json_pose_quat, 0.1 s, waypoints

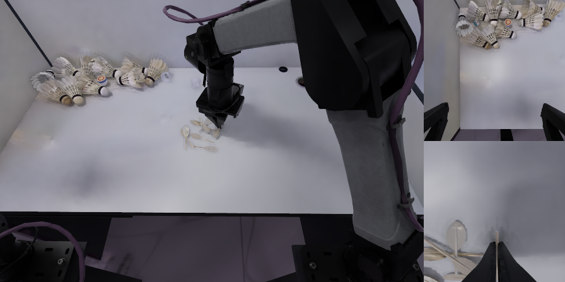R 335 -63 17, -4 -3 -100, -38 -92 4, 1. L 273 352 306, 47 0 -88, -2 -100 -1, 90. Camera -51 -51 495, 57 2 -82, 1 -100 -1
{"right": {"position": [0.335, -0.063, 0.017], "rotation": [0.016, 0.980, -0.196, -0.016], "gripper": 0.001}, "left": {"position": [0.273, 0.352, 0.306], "rotation": [0.004, -0.971, 0.013, -0.240], "gripper": 0.090}}

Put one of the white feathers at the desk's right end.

{"right": {"position": [0.337, -0.063, 0.044], "rotation": [0.000, 0.982, -0.186, -0.004], "gripper": 0.000}}
